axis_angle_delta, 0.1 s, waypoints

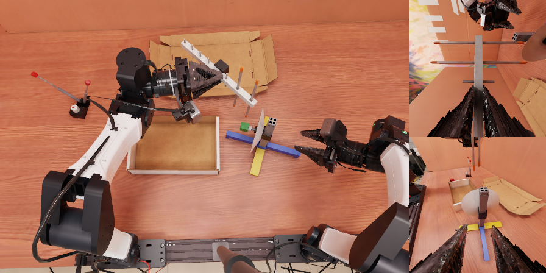R 257 -217 186, 42 82 -39, 89 -45 1, 38. L 375 0 310, 11 -99 0, 0 0 -100, 14. Camera 38 30 885, 33 0 -95, -3 -100 -1

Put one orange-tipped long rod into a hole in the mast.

right position: -1.0 -0.1 3.1; rotation: -0.03 0.37 -0.93 5.7; gripper: 3.8
left position: 0.2 -0.2 -0.3; rotation: 0.29 0.59 0.76 1.4; gripper: 0.0
